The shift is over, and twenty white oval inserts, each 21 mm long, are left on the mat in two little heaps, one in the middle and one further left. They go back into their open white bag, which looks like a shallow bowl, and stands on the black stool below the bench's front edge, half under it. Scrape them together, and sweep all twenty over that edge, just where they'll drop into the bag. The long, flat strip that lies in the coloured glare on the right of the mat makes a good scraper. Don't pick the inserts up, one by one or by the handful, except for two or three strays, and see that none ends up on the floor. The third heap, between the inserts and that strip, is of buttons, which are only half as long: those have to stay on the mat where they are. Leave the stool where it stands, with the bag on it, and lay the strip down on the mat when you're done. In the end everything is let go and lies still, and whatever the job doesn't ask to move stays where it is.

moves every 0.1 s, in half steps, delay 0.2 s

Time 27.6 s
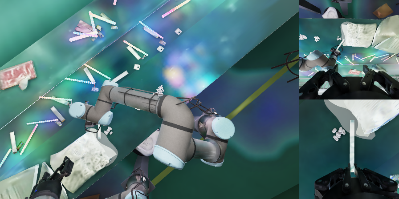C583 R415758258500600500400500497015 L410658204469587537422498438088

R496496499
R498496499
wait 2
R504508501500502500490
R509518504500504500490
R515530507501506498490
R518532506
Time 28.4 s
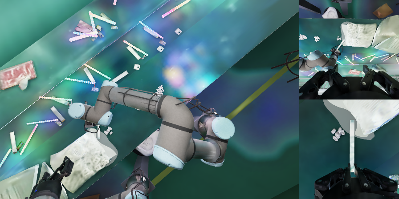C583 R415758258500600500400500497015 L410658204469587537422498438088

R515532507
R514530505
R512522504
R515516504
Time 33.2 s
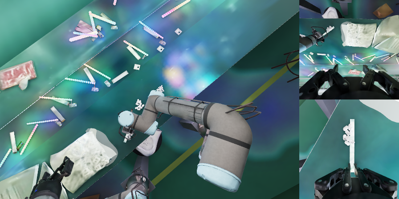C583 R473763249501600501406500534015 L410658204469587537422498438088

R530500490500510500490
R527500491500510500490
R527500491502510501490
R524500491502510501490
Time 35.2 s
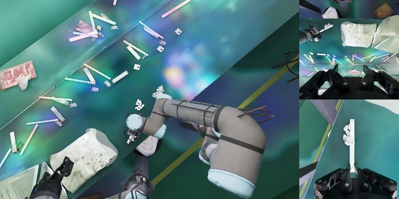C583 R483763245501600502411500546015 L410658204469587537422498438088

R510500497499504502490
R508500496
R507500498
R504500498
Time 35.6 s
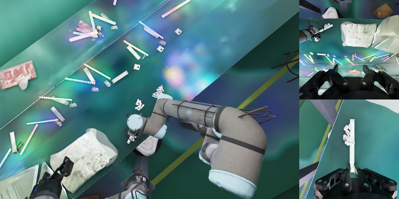C583 R484763245501600502412500547015 L410658204469587537422498438088

hold
hold
hold
hold
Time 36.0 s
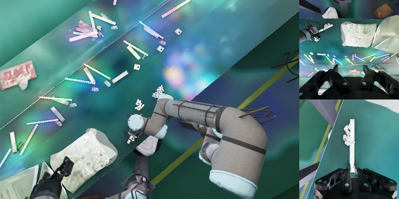C583 R485763245501600501412500548015 L410658204469587537422498438088

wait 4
R509500494503504500490
R521500489503508500490
R531500483504514498490
R537500478504516498490
R541500476502518497490
R540500478501518498490
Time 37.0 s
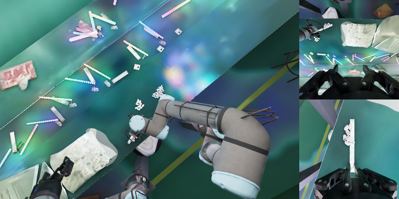C583 R487763243501600502414500551015 L410658204469587537422498438088

R541500476501518498490
R541500473501520498490
R541500473501520498490
R531500479500516500490
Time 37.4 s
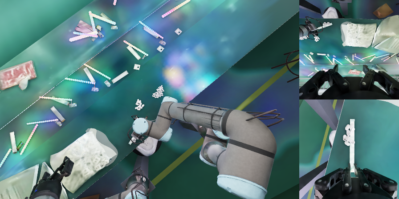C583 R491763241502600502417500556015 L410658204469587537422498438088

R526500482500512500490
R522500484500510500490
R519500485500510500490
R519500482500510500490
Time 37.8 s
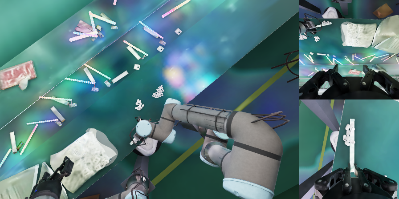C583 R495763238502600503422500562015 L410658204469587537422498438088

R519500482500510500490
R519500482500510500490
R519500482500510500490
R518500483500510500490
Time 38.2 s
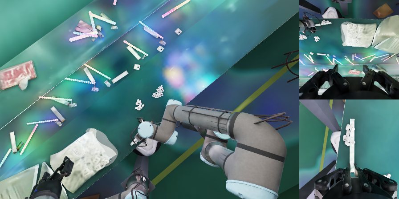C583 R498763237502600502424500565015 L410658204469587537422498438088

R518500483500510500490
R519500482500510500490
R519500482500510500490
R519500482500510500490
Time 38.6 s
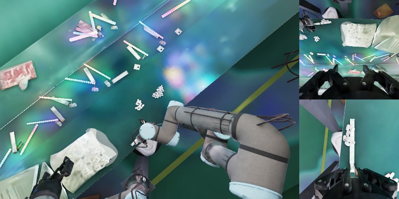C583 R500763234502600502428500569015 L410658204469587537422498438088

R519500482500510500490
R517500481500510500490
R517500481500510500490
R516500482500508500490
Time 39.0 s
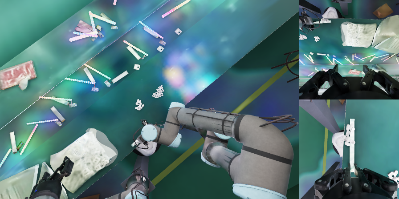C583 R502763232503600502431500572015 L410658204469587537422498438088

R514500485500506500490
R513500487
R513500487500504500490
R510500487
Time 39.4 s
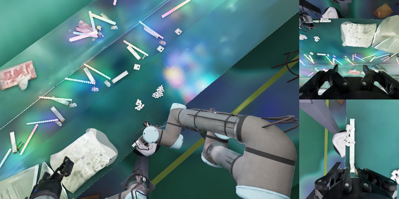C583 R504763230503600502433500574015 L410658204469587537422498438088

R510500487
R510500487
R508500489
R508500489
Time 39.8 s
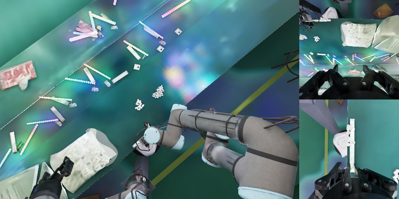C583 R506763229503600502434500575015 L410658204469587537422498438088

R507500490
R507500490
R506500492
R506500492
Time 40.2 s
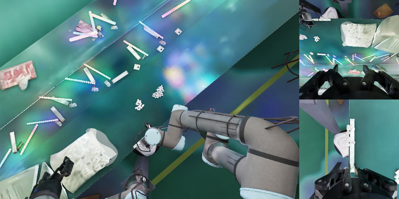C583 R507763228503600502434500576015 L410658204469587537422498438088

R506500492
R505502494
R505502494
R505500494
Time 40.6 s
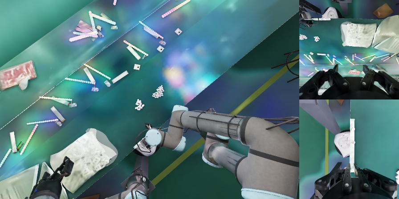C583 R507763227503600502434500576015 L410658204469587537422498438088

R506500492
R506500492
R506500492
R506500492
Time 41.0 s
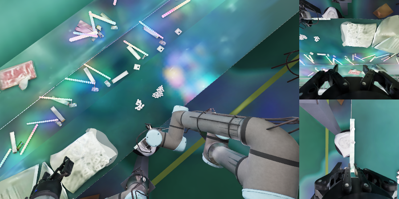C583 R508763226503600502434500576015 L410658204469587537422498438088

R505500494
R504500495
hold
hold
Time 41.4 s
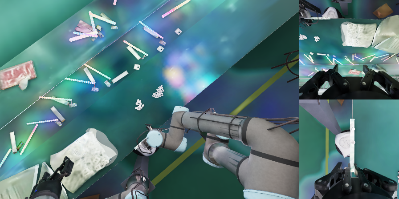C583 R508763226503600502434500576015 L410658204469587537422498438088

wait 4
R498498503508500506490
R496496505516500512490
R494494508522500517490
R493492510526500522490
R494492508527500523490
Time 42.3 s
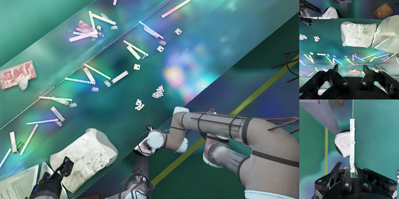C583 R509763225501600505434497575015 L410658204469587537422498438088

R495492506529500525490
R498494503531500526490
R499496502531498526490
R500496500531498526490
